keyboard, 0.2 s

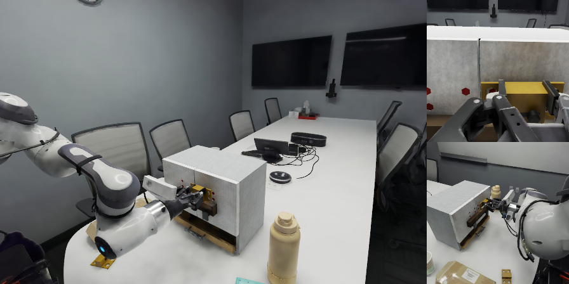R -67 393 672, 62 0 79, 79 0 -62, 46. Camera 664, -1 30 95, 100 3 0

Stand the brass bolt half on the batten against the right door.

> x41
